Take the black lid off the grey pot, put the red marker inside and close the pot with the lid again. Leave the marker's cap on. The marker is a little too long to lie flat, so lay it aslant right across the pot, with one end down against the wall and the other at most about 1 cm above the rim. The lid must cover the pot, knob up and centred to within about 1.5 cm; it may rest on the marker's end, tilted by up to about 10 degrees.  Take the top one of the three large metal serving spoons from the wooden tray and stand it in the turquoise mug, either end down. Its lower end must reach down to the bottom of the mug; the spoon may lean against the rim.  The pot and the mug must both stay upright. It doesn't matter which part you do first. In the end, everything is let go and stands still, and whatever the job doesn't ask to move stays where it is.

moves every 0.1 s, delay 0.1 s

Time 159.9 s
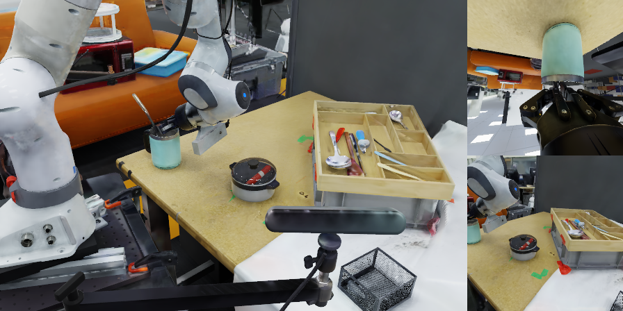C531 R441655543429550550444503417016e458522453

hold
Re506504492
R505489496499500500514e500496486
R511478491499500500514
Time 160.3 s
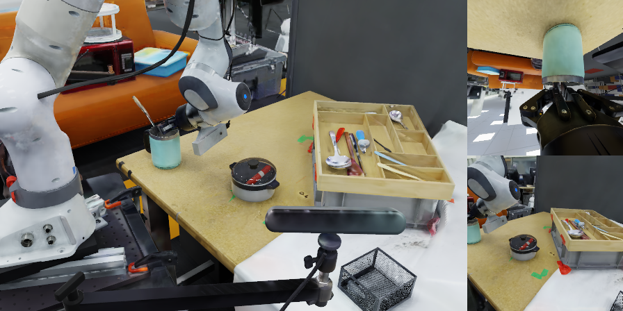C531 R441655543429550550444502417018e458522451

R516468487499500499540
R517462483498499497540
R513457483493497491540
R509455483489495485540
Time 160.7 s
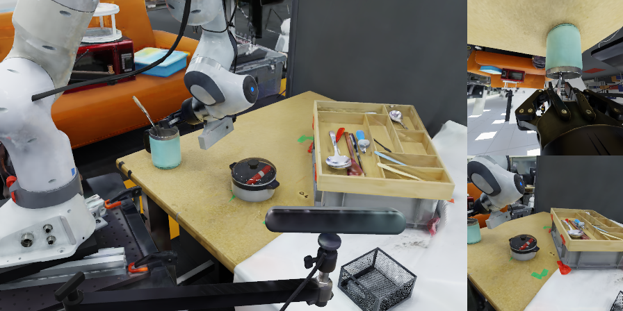C531 R448647541431551551443503418046e454517447

R504454483485494480540
R500454481483494477533
R500455478482494476524
R500456477482494476515
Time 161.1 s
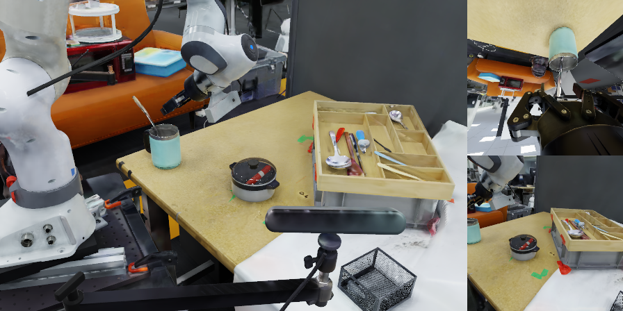C531 R451635540440569540447503415082e437507449

R501461478484495478506
R501465479486496480500
R499476482490497487500
R497486485494499493500
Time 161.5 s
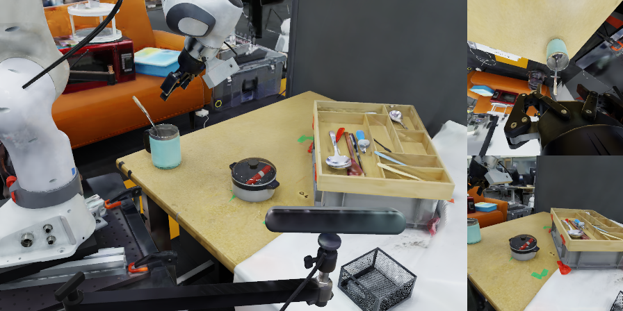C531 R453626537454585527452501413089e417500450

R495493487497499497500
R495497489
R494497492
R495496493
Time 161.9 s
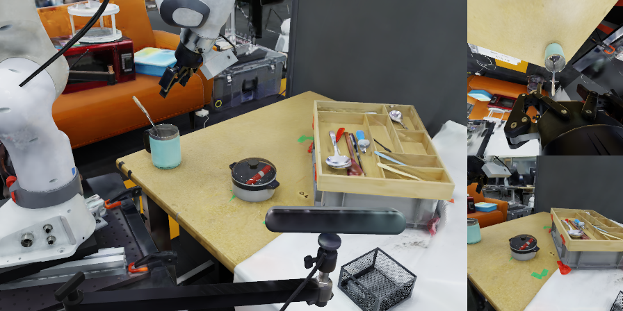C531 R453625536456586525452500412089e411499451

R496496494
R498496496
R498497498
R498498500
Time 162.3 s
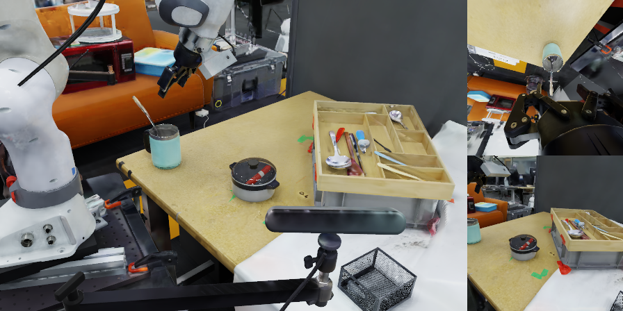C531 R452624534456587523452499412089e409499450

hold
R499500502
R500500502
R500500502
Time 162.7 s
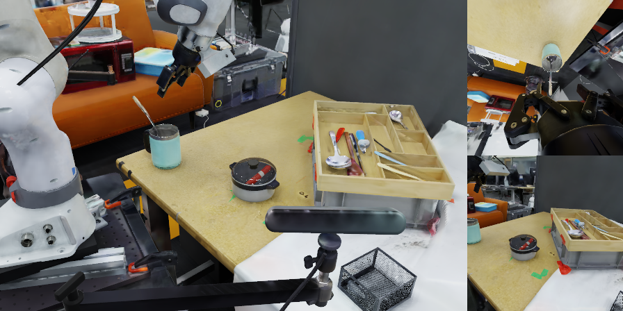C531 R452624534456587523452499412089e408499450

R500500503
R500501502
R500501502
hold
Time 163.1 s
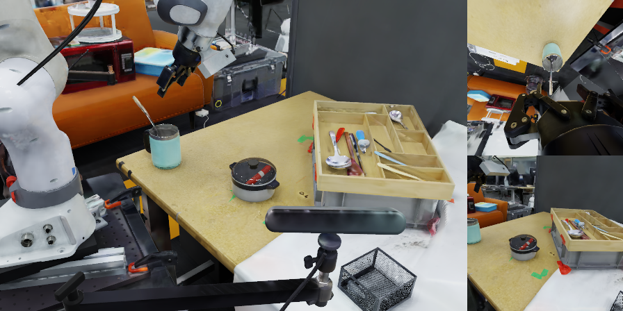C531 R452624534456587524452500412089e408499450

hold
hold
hold
hold
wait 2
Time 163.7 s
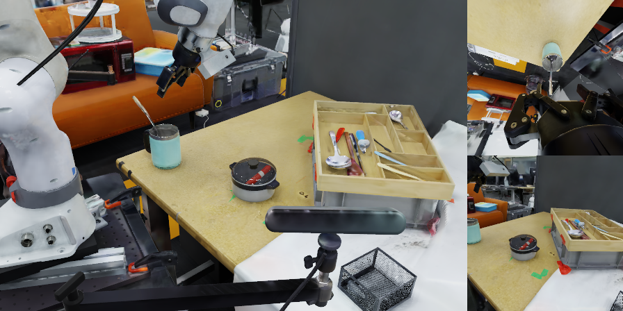C531 R452624534456586524452500412089e409499450

R501499501
R502499501
R502499501
R502499501
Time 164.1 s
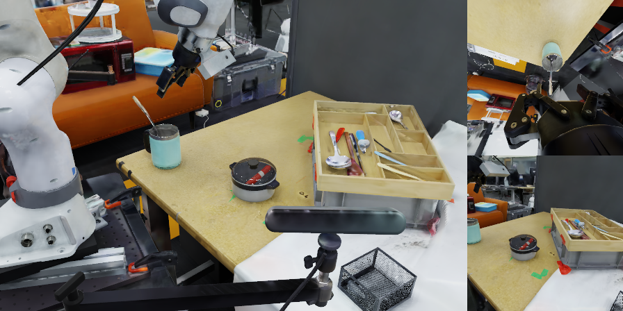C531 R452624534455586524452500412089e409499450

R502499501
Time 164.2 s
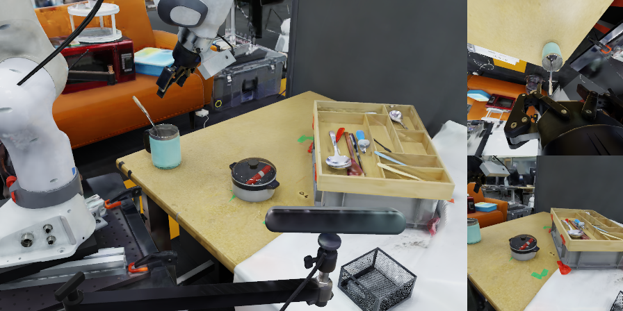C531 R452624534455586524452500412089e409499450

done
